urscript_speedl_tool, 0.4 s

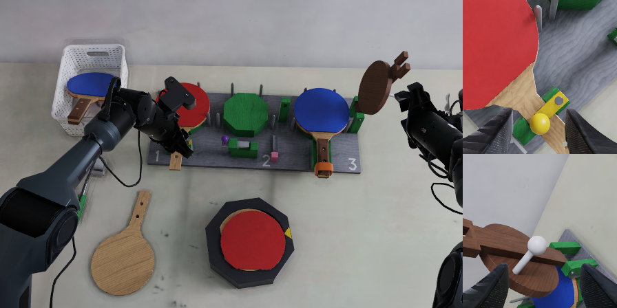R 348 761 497, -13 56 82, 37 79 -49, 57. L -122 863 494, 25 93 26, 68 2 -73, 45. Camera 946, 0 89 46, 100 0 0

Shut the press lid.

speedl(in_tool([0.021, -0.004, 0.040, 0.06, 0.04, 0.10]), a=5) # right
rq_move(108) # right
speedl(in_tool([0.000, 0.000, 0.000, 0.00, 0.00, 0.00]), a=5) # left
rq_move(138) # left
